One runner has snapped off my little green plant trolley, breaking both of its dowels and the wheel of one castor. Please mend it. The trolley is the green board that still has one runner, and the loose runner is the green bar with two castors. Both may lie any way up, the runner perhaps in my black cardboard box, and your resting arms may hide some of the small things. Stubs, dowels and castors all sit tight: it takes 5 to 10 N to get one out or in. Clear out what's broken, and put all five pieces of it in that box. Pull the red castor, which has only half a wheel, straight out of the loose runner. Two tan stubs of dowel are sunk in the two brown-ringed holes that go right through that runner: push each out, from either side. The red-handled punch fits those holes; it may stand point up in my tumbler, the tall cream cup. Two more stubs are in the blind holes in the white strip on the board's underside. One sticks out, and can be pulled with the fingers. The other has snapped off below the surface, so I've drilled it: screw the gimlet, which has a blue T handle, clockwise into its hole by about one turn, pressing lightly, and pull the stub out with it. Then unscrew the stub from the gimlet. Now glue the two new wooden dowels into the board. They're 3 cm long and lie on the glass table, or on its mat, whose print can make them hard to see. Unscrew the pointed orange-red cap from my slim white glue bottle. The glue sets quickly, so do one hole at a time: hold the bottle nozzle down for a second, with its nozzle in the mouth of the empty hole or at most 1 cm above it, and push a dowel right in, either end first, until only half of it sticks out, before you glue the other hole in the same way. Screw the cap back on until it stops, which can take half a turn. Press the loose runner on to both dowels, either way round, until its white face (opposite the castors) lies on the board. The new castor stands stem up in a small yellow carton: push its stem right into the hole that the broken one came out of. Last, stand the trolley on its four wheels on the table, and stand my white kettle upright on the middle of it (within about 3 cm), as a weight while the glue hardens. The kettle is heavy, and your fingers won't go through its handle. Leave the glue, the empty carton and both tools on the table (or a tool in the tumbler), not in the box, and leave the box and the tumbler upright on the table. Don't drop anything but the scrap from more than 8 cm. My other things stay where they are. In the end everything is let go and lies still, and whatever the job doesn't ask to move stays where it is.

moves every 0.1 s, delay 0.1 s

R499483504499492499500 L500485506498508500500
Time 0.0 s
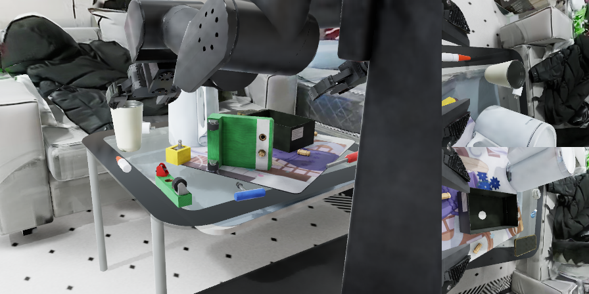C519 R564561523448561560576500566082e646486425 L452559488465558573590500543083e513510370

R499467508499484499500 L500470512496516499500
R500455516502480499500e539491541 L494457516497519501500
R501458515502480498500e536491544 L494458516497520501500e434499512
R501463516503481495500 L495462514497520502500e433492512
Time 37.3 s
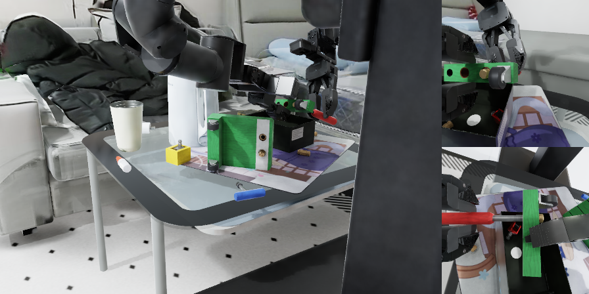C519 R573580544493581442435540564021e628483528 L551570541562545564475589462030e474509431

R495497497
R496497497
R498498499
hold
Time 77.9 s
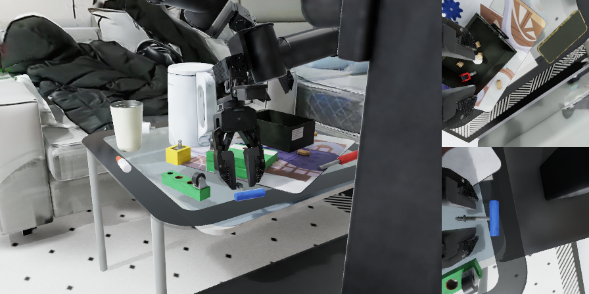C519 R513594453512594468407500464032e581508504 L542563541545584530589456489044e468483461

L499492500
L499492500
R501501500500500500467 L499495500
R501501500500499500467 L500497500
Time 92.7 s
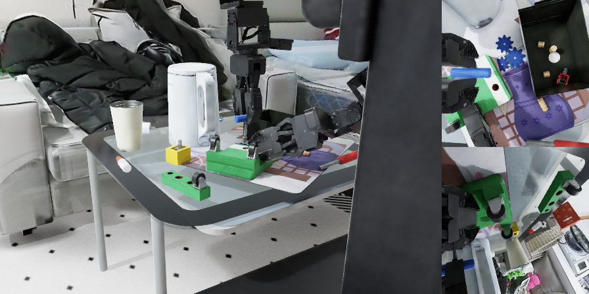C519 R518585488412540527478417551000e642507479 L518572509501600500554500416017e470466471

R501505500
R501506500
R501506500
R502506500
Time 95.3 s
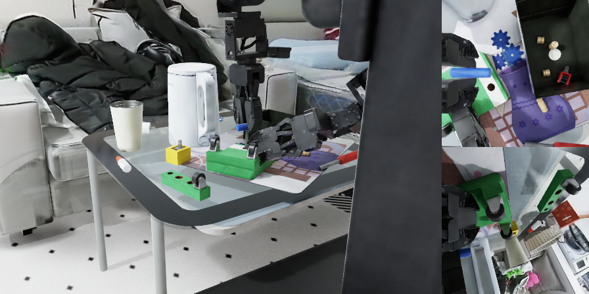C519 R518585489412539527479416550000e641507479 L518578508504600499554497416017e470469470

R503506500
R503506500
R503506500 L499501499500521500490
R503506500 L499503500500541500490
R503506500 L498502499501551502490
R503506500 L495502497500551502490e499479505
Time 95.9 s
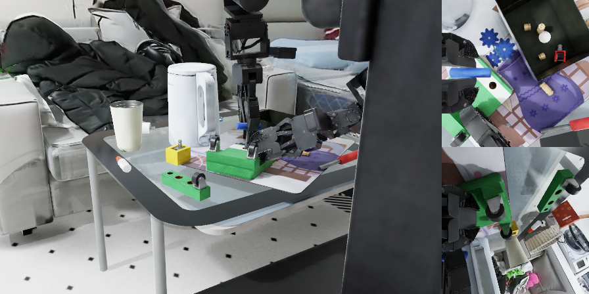C519 R518585489412539527479416550000e641507479 L520578509505600497511497401017e470461472

R503506500 L493501498501550502490e496487500
R503506500 L493502499501548502490
R503506500 L493502501501548502490
R503506500 L494502503501549501490
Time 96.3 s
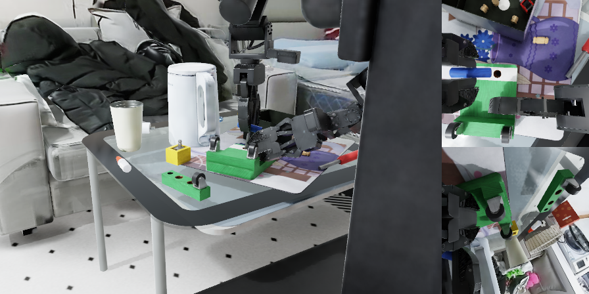C519 R518585489412539527479416550000e641507479 L520578508502600495449497414017e470456473

R503506500 L494501504501549501490
R503506500 L495500505502548501490e498509498
R503506500 L497500506502548501490e500514497
R503506500 L498500506501547500490
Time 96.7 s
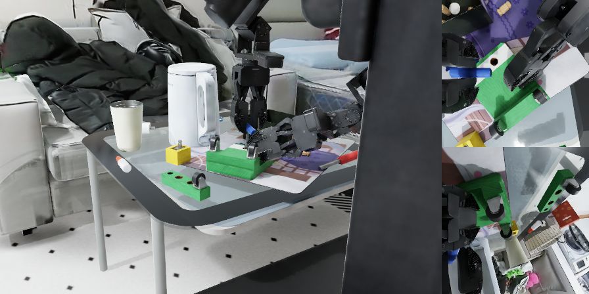C519 R518585489412539527479416550000e641507479 L519579507498600496405496470017e470457473

R503506500 L499501506501547500490
R503506500 L501501506501547500490e507526497
R503506500 L502500505501545499490
R503506500 L503500504501543499490
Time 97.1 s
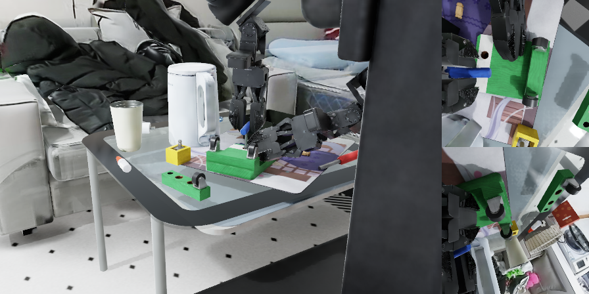C519 R518585489412539527479416550000e641507479 L518579508495600498408496540017e473464472

R503506500 L503499503501541500490
R503506500 L504499502501540500490
R503506500 L503499502501523500490
R503506500 L502499502501506500490
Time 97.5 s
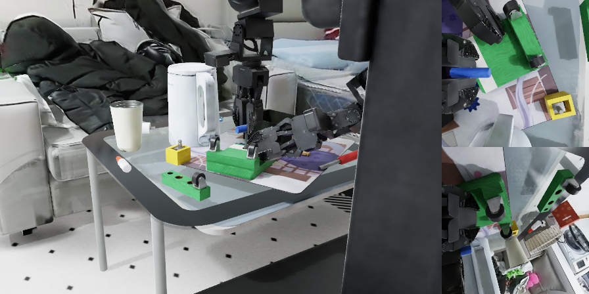C519 R518585489412539527479416550000e641507479 L518579508495600501443497582017e474470472

R503506500 L501501502
R503506500 L501503501
R503506500 L500500500
R503506500
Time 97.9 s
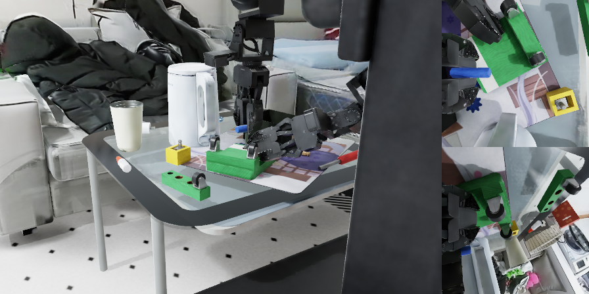C519 R518585489412539527479416550000e641507479 L518579508495600501446496584017e474470471

R503506500
R503506500
R503506500
R503506500
R503506500
R503506500
R503506500
R503506500
R503506500
R503506500
R503506500 L500501500500517500490
R503506500 L500502500500534500490
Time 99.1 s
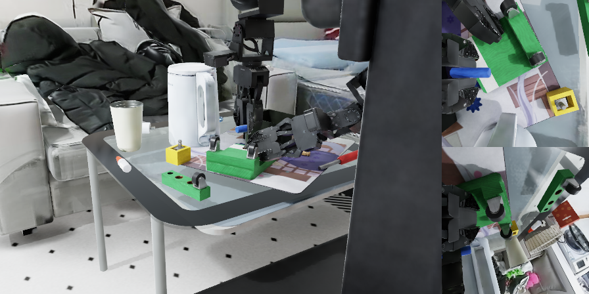C519 R518585489412539527479416550000e641507479 L518579508496600502449497586017e474469472

R503506500 L499502500500545501490
R503506500 L499502499500550501490
R503506500 L497501499501553502490
R503506500 L495500499501553502490
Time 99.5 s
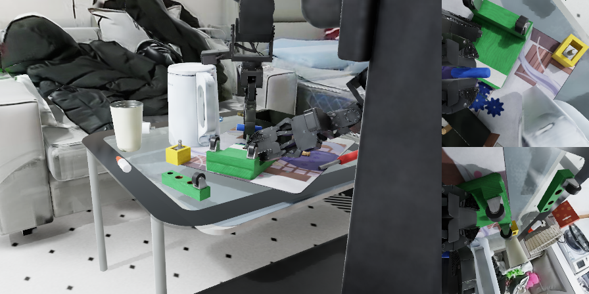C519 R518585489412539527479416550000e641507479 L520579508499600503511497599017e471460473

R503506500 L494500501501531502490
R503506500 L494500502501509501490
R503506500 L496502502
R503506500 L496503503
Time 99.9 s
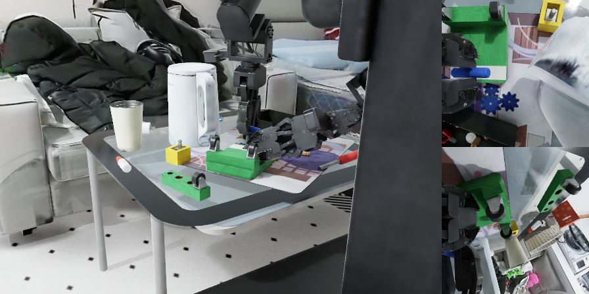C519 R518585489412539527479416550000e641507479 L519580507500600504546497589017e470455473

R503506500 L500500500500500500490
R503506500
R503506500
R503506500
R503506500
R503506500
R503506500
R503506500
R503506500
R503506500
R503506500
R503506500
R503506500 L500500500500500500523
R503506500 L500500500500500500523
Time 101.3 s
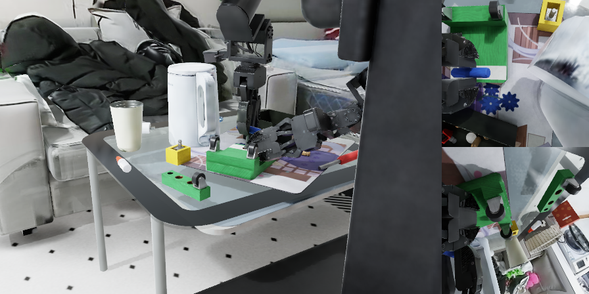C519 R518585489412539527479416550000e641507479 L519580507500600504546497589018e470455473

R503506500 L500500500500500500521
R503506500 L500500500500500500509
R503506500
R503506500
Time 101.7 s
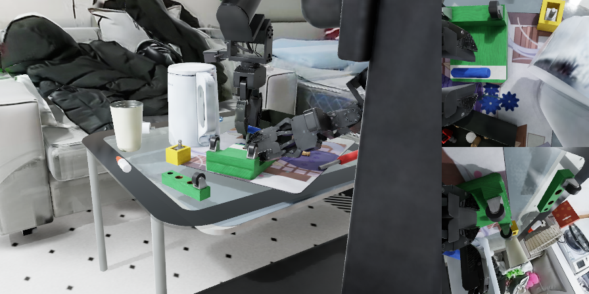C519 R518585489412539527479416550000e641507479 L519580508500600504546497589039e470454473

R503506500
R503506500
R503506500 L497490502498500500513
R503506500 L495479504496500500513
R503506500 L496483506497478500510
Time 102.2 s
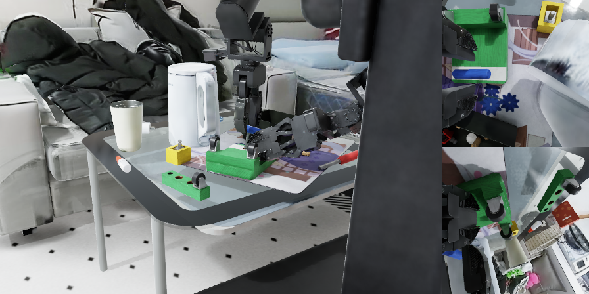C519 R518585489412539527479416550000e641507479 L518577507500600501546499589044e469455473

R503506500 L499493504500456500500e488539486
R503506500 L504500497500448499500e491561481
R503506500 L509502494499446496500
R503506500 L509501496499454496500
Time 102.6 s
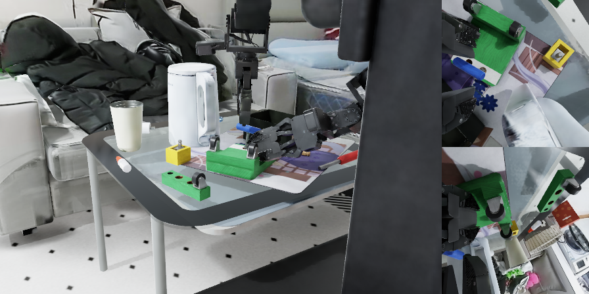C519 R518585489412539527479416550000e641507479 L516574510497600501479498598051e468468468

R503506500 L507501496499462497500
R503506500 L507501496499470497500e512520495
R503506500 L508500497498476497500
R503506500 L503499501499476498500
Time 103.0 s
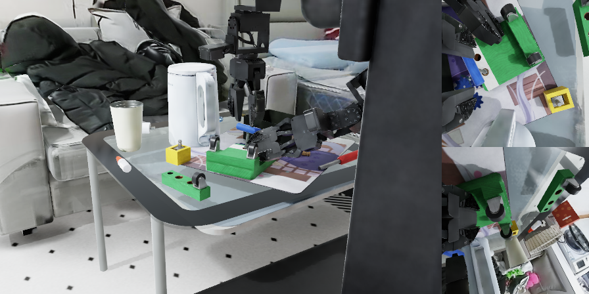C519 R518585489412539527479416550000e641507479 L517575508498600501442498581051e472482464

R503506500 L503500499499475498500
R503506500 L504500498499471498500
R503506500 L505501497499467498500
R503506500 L505502497498456498500e486512481
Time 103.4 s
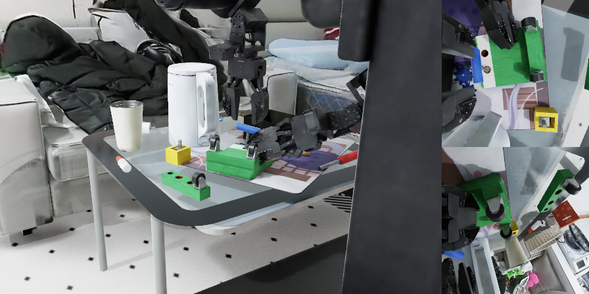C519 R518585489412539527479416550000e641507479 L518574510499600502414498550051e473489459

R503506500 L500503495498447498500e478515472
R503506500 L494503495498446500500
R503506500 L500503493499447498500
R503506500 L503502495499447498500
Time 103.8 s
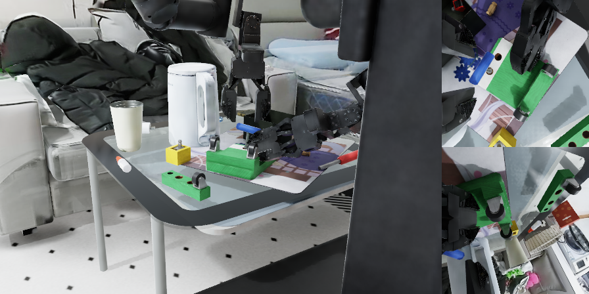C519 R518585489412539527479416550000e641507479 L517574510499600501401499485051e469496449

R503506500 L503502495499447498500e505524467
R503506500 L503501496500448498500e509520474
R503506500 L501501497500448500500
R503506500 L503501496500470499500
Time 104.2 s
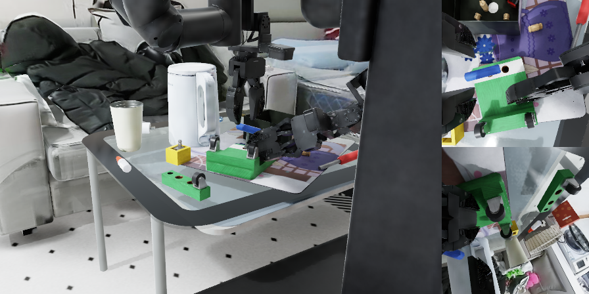C519 R518585489412539527479416550000e641507479 L516574509499600500440500420051e471505437

R503506500 L506500497500492498500
R503506500
R503506500
R503506500
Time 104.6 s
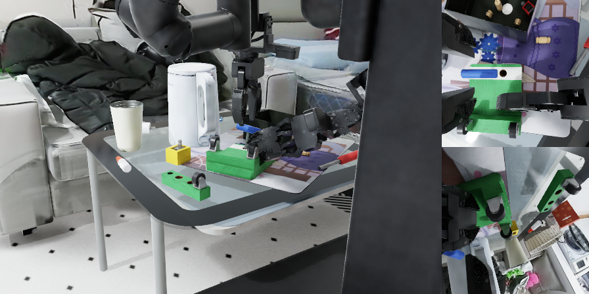C519 R518585489412539527479416550000e641507479 L518574508500600500454500411051e475508434

R503506500
R503506500
R503506500
R503506500 L501506499502500503495
R503506500 L503510498504500506495
R503506500 L507511496504501506500
R503506500 L508507497503501504500e498498504
R503506500 L505506499e494495507
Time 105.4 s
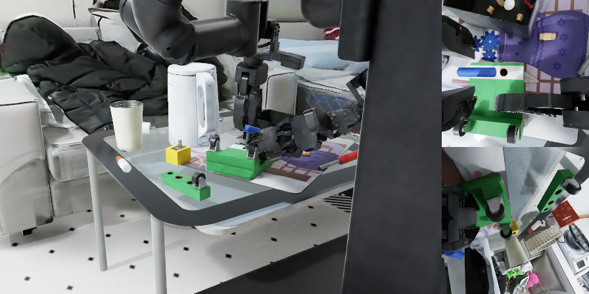C519 R518585489412539527479416550000e641507479 L518578508493600504454501411047e476509433

R503506500 L500506501
R503506500 L498504501
R503506500 L499502500500500500460
R503506500 L500501500500500500460
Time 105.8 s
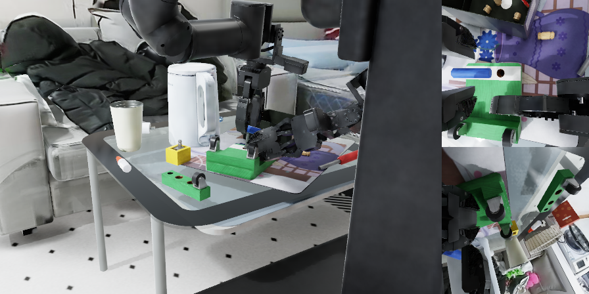C519 R518585489412539527479416550000e641507479 L519579508492600505454501411042e475508435

R503506500 L500501500500500500462
R503506500 L500500500500500500481
R503506500 L500500500500500500484
R503506500 L500500500500500500484
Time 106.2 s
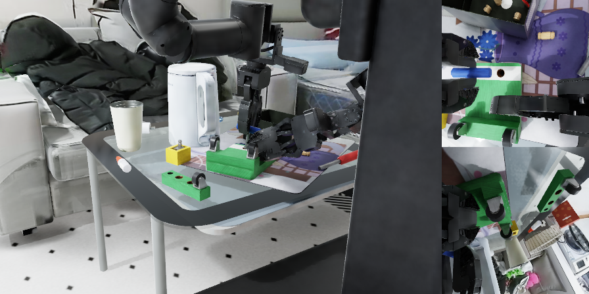C519 R518585489412539527479416550000e641507479 L519579508492600505454501411017e475508435

R503506500 L500500500500501500484
R503506500 L499500501499501498490
R503506500 L498500502497500495490
R503506500 L497500502496499494490e489490509
R503506500 L497500502496500494490e488489510
R503506500 L498500502498501497490
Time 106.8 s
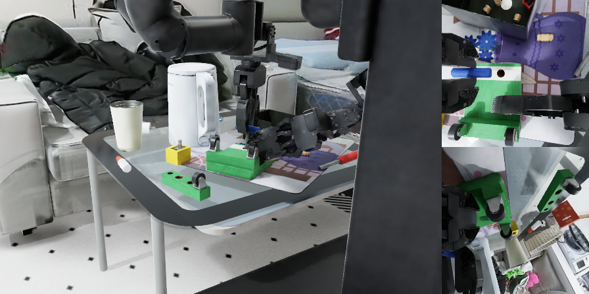C519 R518585489412539527479416550000e641507479 L518579508499600501454501411017e473506436

R503506500
R503506500
R503506500
R503506500
R503506500
R503506500
R503506500
R503506500 L500501500500522500490
R503506500 L500501500500544500490
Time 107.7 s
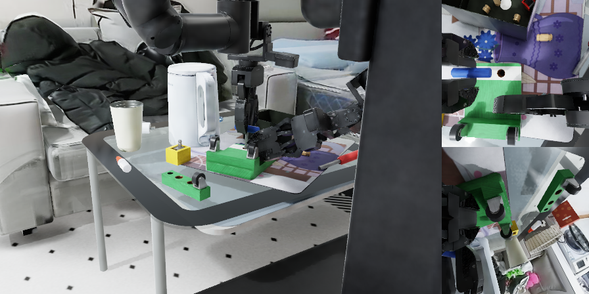C519 R518585489412539527479416550000e641507479 L518579508501600500448500414017e470504439

R503506500 L498500501500551501490
R503506500 L498499501501550501490
R503506500 L498499501501551501490
R503506500 L499498502500552501490
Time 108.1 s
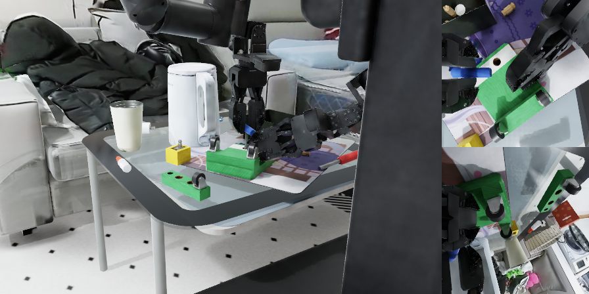C519 R518585489412539527479416550000e641507479 L518579508501600500405501469017e465493449

R503506500 L499499502500551501490
R503506500 L499501502500550501490
R503506500 L500501502500545501490
R503506500 L500500501501540502490
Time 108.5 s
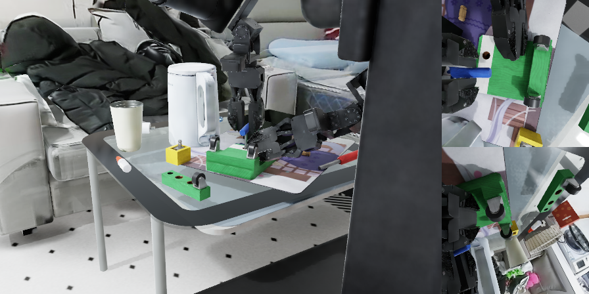C519 R518585489412539527479416550000e641507479 L518580508502600500408502540017e469481462

R503506500 L499499500501538502490
R503506500 L499499500501537501490
R503506500 L499498500501538501490
R503506500 L499500500501540501490
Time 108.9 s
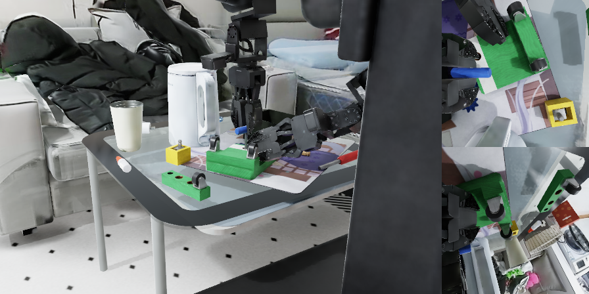C519 R518585489412539527479416550000e641507479 L518580508501600499448501585017e472470470

R503506500 L499502501501539502490
R503506500 L499504500501538502490
R503506500 L499504500501535501490
R503506500 L499502499501533500490
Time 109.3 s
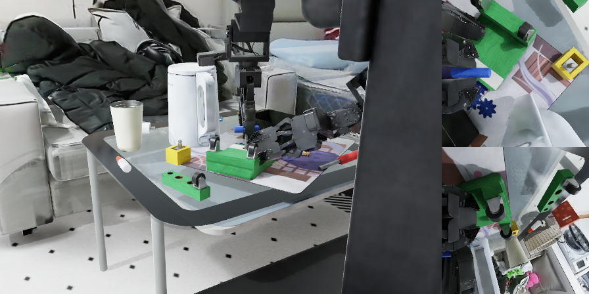C519 R518585489412539527479416550000e641507479 L518580509500600499492501600017e472461473

R503506500 L498498499501530501490
R503506500 L498496499501528501490
R503506500 L499498500500524500490
R503506500 L499501500500521500490e495500497
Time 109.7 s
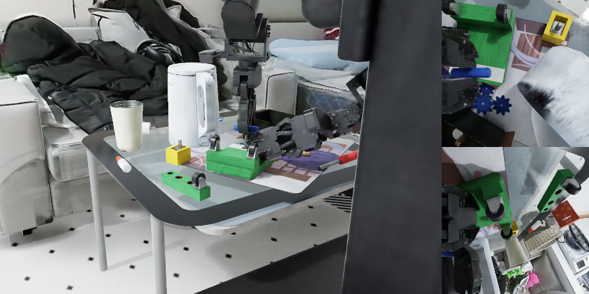C519 R518585489412539527479416550000e641507479 L518579508500600500534500594017e470456473

R503506500 L500503500501511501490e496505497
R503506500 L500504500
R504506500 L501502500
R504506500
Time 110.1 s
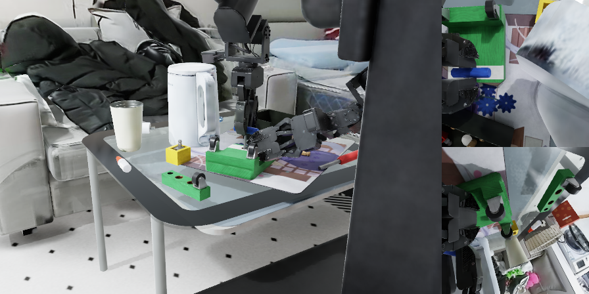C519 R517585489412539527479416550000e641507479 L518580508499600500546500589017e469456473

R504506500
R504506500 L501500500
R504506500 L500500500
R504506500
R504506500
R504506500
R504506500
R504506500
R504506500
R504506500
R504506500
R504506500
R504506500
R504506500
R504506500 L500497500
R504506500 L499493500
R504506500 L500487500
R504506500 L501483501e491497496
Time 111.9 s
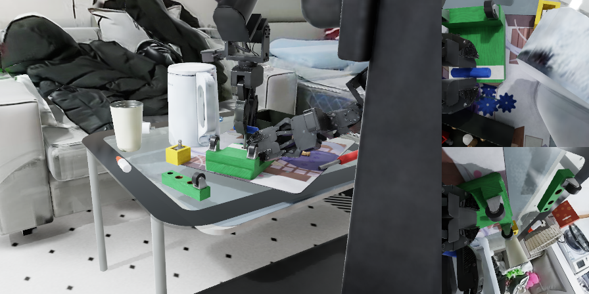C519 R517585489412539527479416550000e641507479 L517578508499600501546500589017e468455472

R504506500 L502478501e490494495
R504506500 L503475501
R504506500 L502483501
R504506500 L501493501
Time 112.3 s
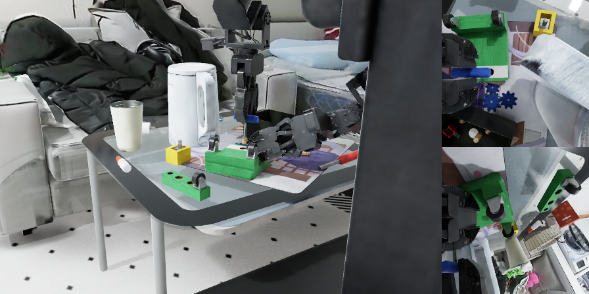C519 R517585489412539527479416550000e641507479 L517571508499600501546500589017e465452471

R504506500 L501499499
R504506500 L501499499
R504506500
R504506500
R504506500
R504506500
R504506500
R503504500 L498493496506498498490
R503502500 L496486492513496496490
R503502500 L495483488516496494490
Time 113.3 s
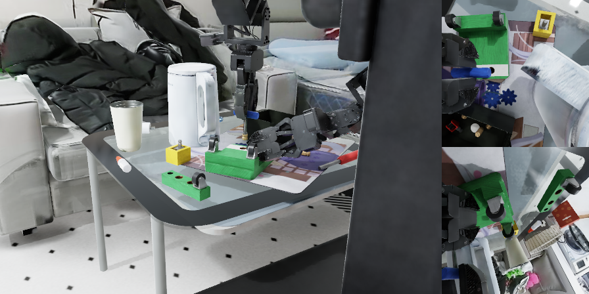C519 R517585489412539527478416551000e641507479 L517569508501600507544493590017e462451469

R503502500 L497482487516497493490
R502502500 L496483486515497494490
R502502500 L496484486515497494490e480496482
R502502500 L497484485515497493490e482496482
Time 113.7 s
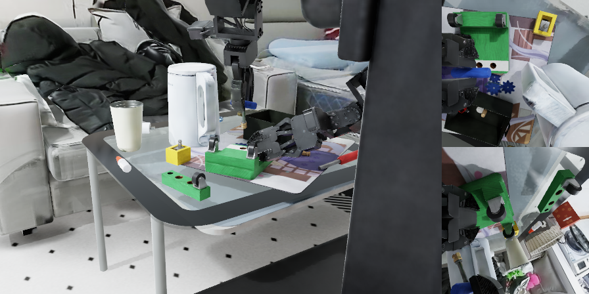C519 R518585489412540527478417551000e642507479 L516561504509595531538468587017e451450460

R502502500 L494484485514497493490
R503487502499500500500 L494485485514497493490
R504472503498499501500 L495485485514497493490e485503480
R499472503 L498492488507498496490e495497493
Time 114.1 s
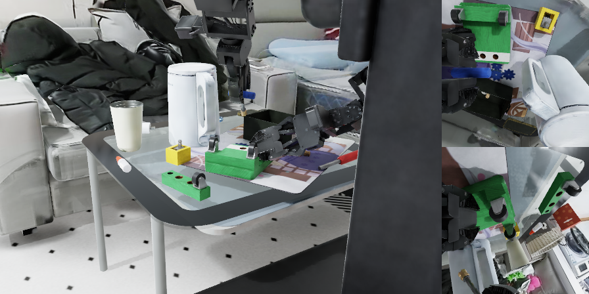C519 R520582489413541526476418552000e644505481 L514553499517582555528443577017e444451450

R499472508497498504538 L496494491506499497490
R505469512493497504538 L497489494510499495490
R505464518494496505531 L496491489509498495490
R504463516494496506513 L497494490506498496490e497499496
